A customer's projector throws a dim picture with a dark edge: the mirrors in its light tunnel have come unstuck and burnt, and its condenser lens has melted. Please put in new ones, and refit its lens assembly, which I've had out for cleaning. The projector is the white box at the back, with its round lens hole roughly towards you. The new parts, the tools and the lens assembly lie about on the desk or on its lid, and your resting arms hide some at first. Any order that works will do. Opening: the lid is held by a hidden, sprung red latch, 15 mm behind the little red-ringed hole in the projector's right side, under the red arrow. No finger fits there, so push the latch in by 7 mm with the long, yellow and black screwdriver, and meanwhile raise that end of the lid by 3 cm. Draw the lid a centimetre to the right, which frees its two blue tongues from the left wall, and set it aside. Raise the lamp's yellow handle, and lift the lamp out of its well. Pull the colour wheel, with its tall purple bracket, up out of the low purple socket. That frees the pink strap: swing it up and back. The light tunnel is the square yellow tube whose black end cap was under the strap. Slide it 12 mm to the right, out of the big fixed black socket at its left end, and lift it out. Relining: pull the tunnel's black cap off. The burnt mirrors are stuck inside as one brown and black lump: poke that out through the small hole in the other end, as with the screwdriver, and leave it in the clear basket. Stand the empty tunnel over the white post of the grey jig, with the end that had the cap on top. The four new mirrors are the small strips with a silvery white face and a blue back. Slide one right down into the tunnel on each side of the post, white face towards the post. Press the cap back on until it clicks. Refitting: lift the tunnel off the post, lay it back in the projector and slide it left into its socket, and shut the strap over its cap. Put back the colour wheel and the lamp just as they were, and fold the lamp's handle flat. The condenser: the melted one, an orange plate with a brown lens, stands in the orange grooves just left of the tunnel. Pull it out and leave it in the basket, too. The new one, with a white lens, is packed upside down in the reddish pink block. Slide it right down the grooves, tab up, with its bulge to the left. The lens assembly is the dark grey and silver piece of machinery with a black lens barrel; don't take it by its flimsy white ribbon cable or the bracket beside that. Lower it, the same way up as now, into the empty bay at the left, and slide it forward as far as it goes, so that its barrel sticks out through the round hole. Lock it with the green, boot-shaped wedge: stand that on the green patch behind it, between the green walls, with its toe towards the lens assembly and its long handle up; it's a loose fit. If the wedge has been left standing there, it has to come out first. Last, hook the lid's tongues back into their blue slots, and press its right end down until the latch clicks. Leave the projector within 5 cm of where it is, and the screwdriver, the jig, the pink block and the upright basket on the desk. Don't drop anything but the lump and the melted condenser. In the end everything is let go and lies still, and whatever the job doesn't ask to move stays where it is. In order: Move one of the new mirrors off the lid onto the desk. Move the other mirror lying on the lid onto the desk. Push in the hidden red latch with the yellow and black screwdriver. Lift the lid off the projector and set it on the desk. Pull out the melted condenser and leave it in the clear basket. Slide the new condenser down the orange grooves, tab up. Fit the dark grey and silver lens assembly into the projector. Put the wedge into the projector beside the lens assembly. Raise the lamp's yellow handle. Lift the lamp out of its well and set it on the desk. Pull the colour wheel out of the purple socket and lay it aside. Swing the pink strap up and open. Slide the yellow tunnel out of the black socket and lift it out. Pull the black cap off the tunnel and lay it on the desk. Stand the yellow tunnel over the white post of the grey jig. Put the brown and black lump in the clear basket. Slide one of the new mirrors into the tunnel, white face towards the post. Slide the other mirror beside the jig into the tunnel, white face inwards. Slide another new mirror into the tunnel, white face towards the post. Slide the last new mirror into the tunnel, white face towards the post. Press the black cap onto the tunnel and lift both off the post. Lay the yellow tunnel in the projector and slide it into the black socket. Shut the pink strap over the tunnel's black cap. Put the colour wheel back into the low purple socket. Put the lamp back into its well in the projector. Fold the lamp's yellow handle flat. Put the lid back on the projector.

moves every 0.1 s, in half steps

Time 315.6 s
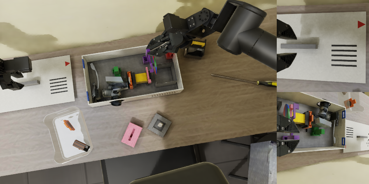C581 R509710321433573487483502598016e609638268 L384729295502600500516500401032e390624219

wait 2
R498502502
R498508502500500504490
R498512502
R500518500
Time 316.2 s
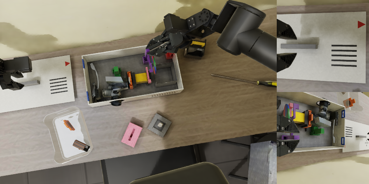C581 R508711321431572487483502598016e608639267 L384729295502600500516500401032e390624219

R498514500500500502490
R500516500
R502518500
R500516498
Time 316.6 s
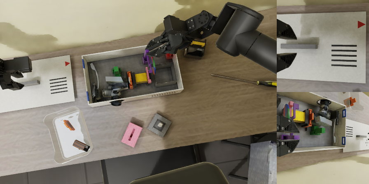C581 R508714321431571487483501598016e608640267 L384729295502600500516500401032e390624219

R500516498
R502516498
R502516500
R502516500
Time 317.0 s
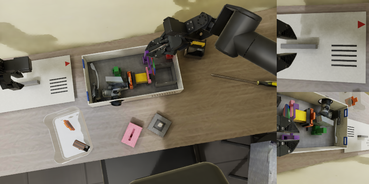C581 R508716321431571487483501598016e607641267 L384729295502600500516500401032e390624219

R500518498
R500518498
R500518498
R500516500
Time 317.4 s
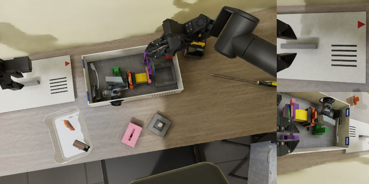C581 R507719321431571487483501598016e606643267 L384729295502600500516500401032e390624219

R502516498
R502516498
R502518498
R500516498
